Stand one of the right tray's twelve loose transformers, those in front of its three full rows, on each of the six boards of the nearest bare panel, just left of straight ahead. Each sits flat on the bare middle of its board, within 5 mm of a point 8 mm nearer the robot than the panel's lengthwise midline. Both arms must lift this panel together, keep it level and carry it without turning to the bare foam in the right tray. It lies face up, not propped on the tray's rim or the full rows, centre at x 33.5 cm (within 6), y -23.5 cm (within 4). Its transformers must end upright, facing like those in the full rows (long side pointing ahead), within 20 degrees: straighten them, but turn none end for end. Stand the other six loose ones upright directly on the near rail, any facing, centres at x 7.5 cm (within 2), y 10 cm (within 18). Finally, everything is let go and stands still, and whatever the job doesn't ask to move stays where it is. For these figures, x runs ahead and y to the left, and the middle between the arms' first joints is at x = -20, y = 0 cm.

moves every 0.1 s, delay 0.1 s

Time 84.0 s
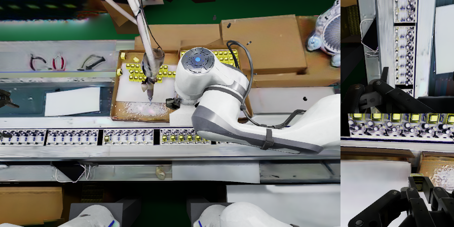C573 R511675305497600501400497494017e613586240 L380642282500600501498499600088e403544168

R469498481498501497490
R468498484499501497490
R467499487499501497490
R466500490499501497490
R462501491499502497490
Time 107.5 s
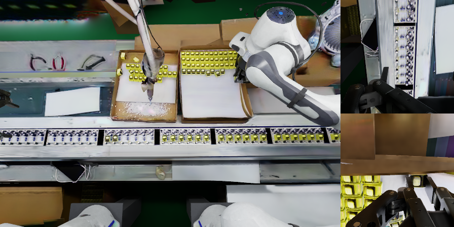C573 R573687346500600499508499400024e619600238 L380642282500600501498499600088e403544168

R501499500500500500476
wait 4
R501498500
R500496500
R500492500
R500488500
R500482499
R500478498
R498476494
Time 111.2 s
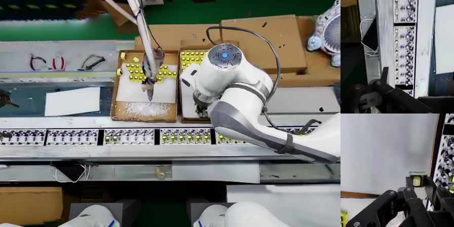C573 R526675306497600501508501400024e621595231 L380642282500600501498499600088e403544168

R468500472498503497490
R467501473498503497490
R466502476498503496490
R465503477498504496490
R462504478498504496490
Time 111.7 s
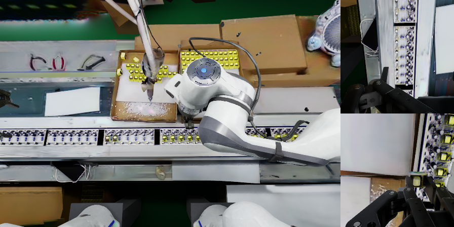C573 R513675297496600501508501400024e618594237 L380642282500600501498499600088e403544168

R460506477498504496490
R458508476498504496490
R468508481498504496490
R471508482498504497490
R473508484499504497490
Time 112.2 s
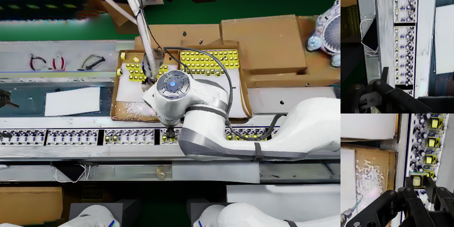C573 R499676290497600500507500400024e612593247 L380642282500600501498499600088e403544168

R471508484499504497490
R469509483499504497490
R467509483499504496490
R466509485500504496490
R466509488500504496490
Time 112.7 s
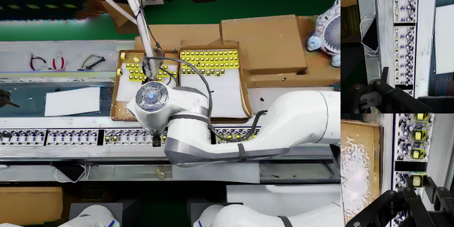C573 R487678282496600499507499400024e605592255 L380642282500600501498499600088e403544168

R466509490501504496490
R466509492501504496490
R465509492501504496490
R465509493502504496490
R464509493502504497490
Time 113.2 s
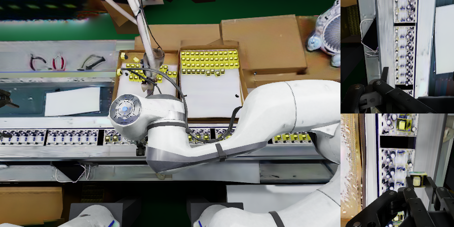C573 R473680274497600497506497400024e593592265 L380642282500600501498499600088e403544168

R464509493502504497490
R464509494503504497490
R465509494503504497490
R464509494503504497490
R467510495503504497490
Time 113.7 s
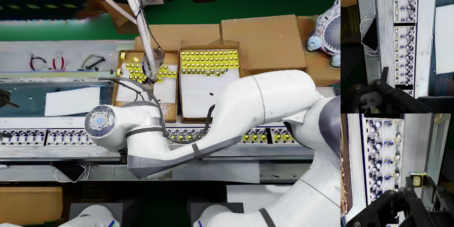C573 R461682268497600497506497400024e581592272 L380642282500600501498499600088e403544168

R469512496503504497490
R475514499503504497490
R481517501503504497490
R488518504503503497490
R493519506503503498490
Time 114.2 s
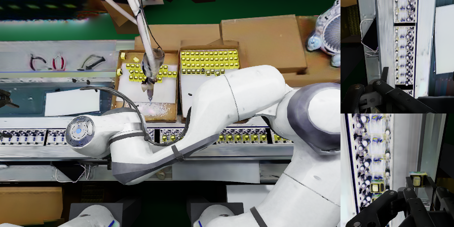C573 R452686264498600497505497400024e570593277 L380642282500600501498499600088e403544168

R496514507503504498490
R498513506503504498490
R498512506503504498490
R498510505503503498490
R497510504502503499490
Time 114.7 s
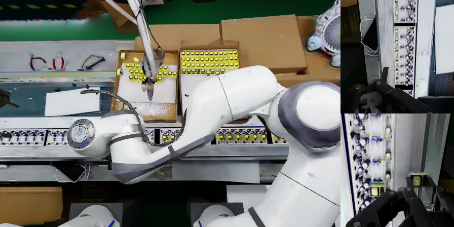C573 R451691264499600497505498400024e568594278 L380642282500600501498499600088e403544168

R497510504502503499490
R497510504502504499490
R497510504502504498490
R497509504502504498490
R496508504502503498490
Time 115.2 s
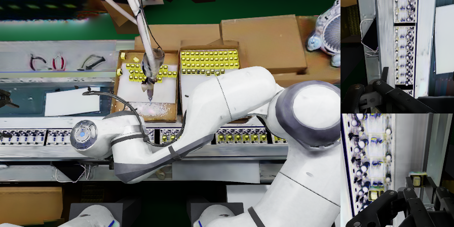C573 R451694265499600498505498400024e567595278 L380642282500600501498499600088e403544168

R496507504502503499490
R496506504502503499490
R496505503502503499490
R497505503502503499490
R497504503502503499490
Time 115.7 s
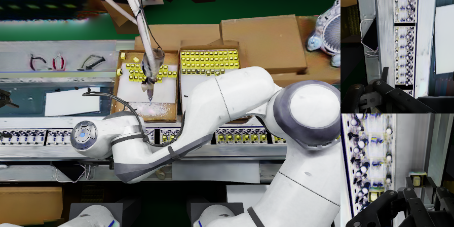C573 R451694265499600498505498400024e567595278 L380642282500600501498499600088e403544168

R497504503502504499490
R497504503501503499490
R498502503
R500500503
R502499503
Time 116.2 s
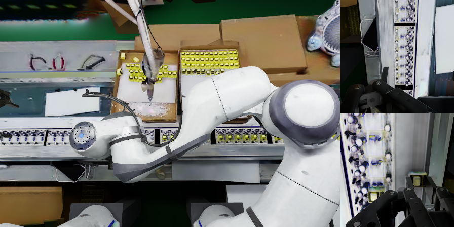C573 R450696265499600498503498400024e565595278 L380642282500600501498499600088e403544168

R503499502
R503499501
R502499499
R502500498
R501500497
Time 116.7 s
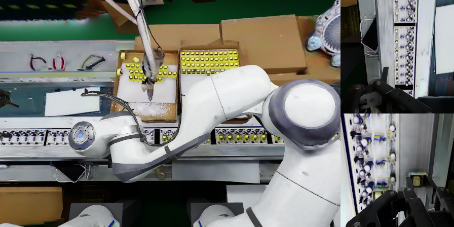C573 R450695266499600500502500400024e564594278 L380642282500600501498499600088e403544168

R501500496
R501500496
R501500496499500500519
R501500496499500500519
R501500496499500500519
R501500497499500500510
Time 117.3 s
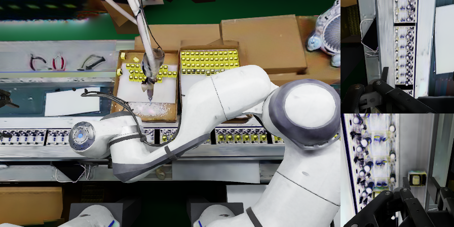C573 R450696266500600500502500400037e564593278 L380642282500600501498499600088e403544168

R501500498
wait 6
R500498500
R500496500
R500491500
R500487501
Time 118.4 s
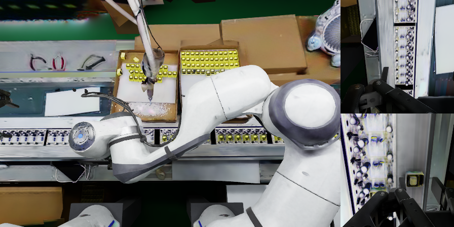C573 R450696265500600499502499400043e564593278 L380642282500600501498499600088e403544168

R500480502
R501474503
R506473506502501499500
R512474508502502499500
R520478512502504499500
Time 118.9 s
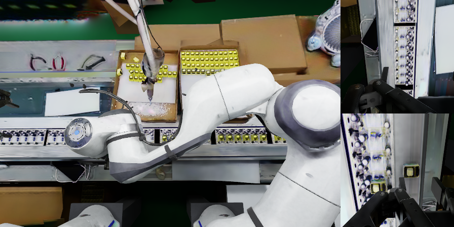C573 R449690265498600497500497400043e566592277 L380642282500600501498499600088e403544168

R527481515502506500500
R534485518502509501500
R538487519502512502500
R540488520502513502500
R539489520503514503500
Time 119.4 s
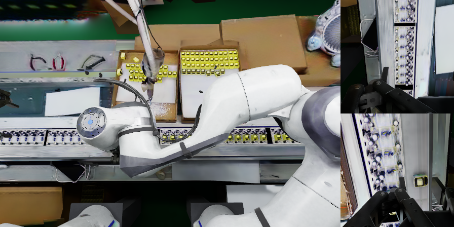C573 R458685271496600498490497401043e577590273 L380642282500600501498499600088e403544168

R536489520503514504500
R535489521504514504500
R534489522505513504500
R534489523505513504500
R534488524506513504500
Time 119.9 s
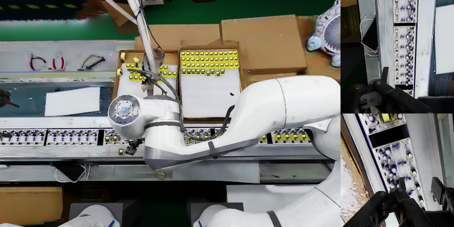C573 R473683278492600498471495405043e594589263 L380642282500600501498499600088e403544168

R534488526507513504500
R534489526507514504500
R534489527507514503500
R534489527507514503500
R533488527508513503500
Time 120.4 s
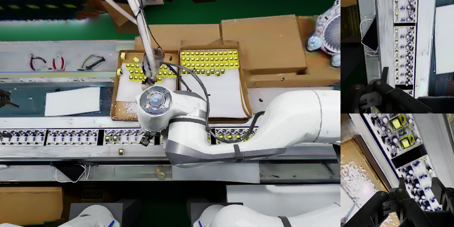C573 R486681286488599501454495411043e606589252 L380642282500600501498499600088e403544168

R533488527508513503500
R534488527508514503500
R534488528508514503500
R533488529508514503500
R531488531508514503500
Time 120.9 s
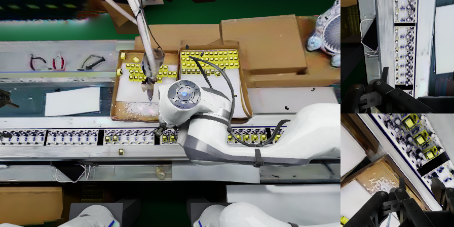C573 R497680293486599506440496420043e614589241 L380642282500600501498499600088e403544168

R530489532508514503500
R527490535508514503500
R525491538508514503500
R524493542508514503500
R524494546508514502500
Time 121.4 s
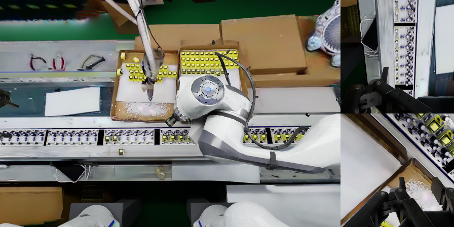C573 R508678301484598513427497431043e618589233 L380642282500600501498499600088e403544168

R524496548507514502500
R524497549507514502500
R524497549507514503500
R524498549507515503500
R525498548507515502500
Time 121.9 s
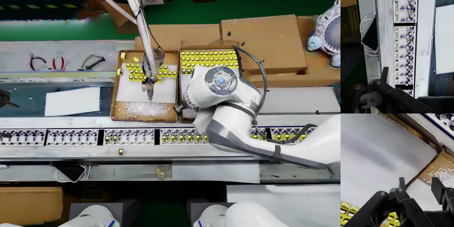C573 R516678314485597520416498445043e619589231 L380642282500600501498499600088e403544168

R525498548507515502500
R524498548507514502500
R524498548508514502500
R524499548507514502500
R523499548507515502500
